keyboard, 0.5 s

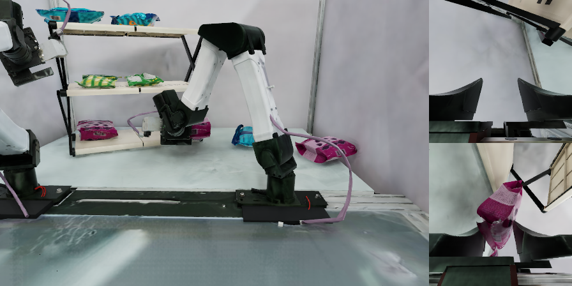R -96 237 973, -7 34 94, -1 -94 34, 59. L -578 19 859, -33 27 90, 41 91 -12, 84. Camera 324, 0 28 96, 100 0 0

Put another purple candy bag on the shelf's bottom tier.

R> a40 r22 w21 i4 q6 j1 x40
